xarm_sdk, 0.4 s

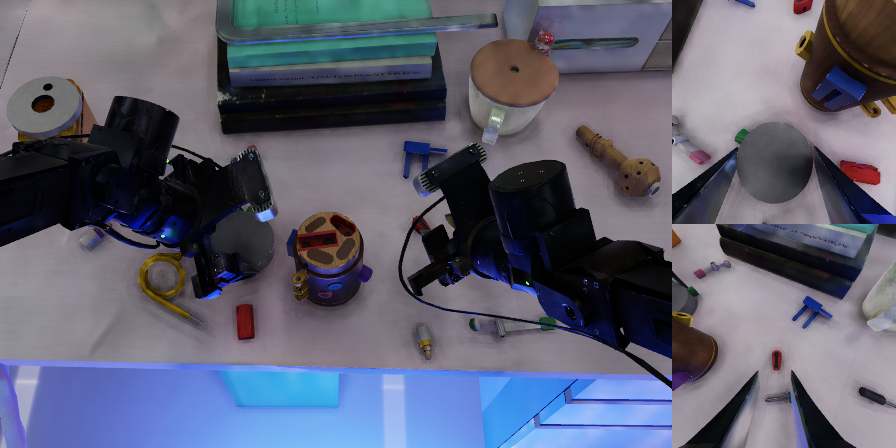R 346 -107 40, 59 40 -70, 56 -83 0, 33. L 346 115 20, 17 -52 -83, -95 -30 -1, 74. Camera 6 3 682, 48 1 -88, 0 -100 -1
right.set_servo_cartesian([346.2, -107.4, 39.9, 179.9, -45.4, 33.9])
right.set_gripper_position(322)
left.set_servo_cartesian([345.8, 115.0, 20.0, -179.3, -33.6, -73.0])
left.set_gripper_position(718)

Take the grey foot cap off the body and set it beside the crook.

right.set_servo_cartesian([346.3, -107.5, 39.8, 179.8, -45.4, 33.9])
right.set_gripper_position(312)
left.set_servo_cartesian([344.8, 114.6, 19.9, -179.3, -33.7, -73.0])
left.set_gripper_position(847)
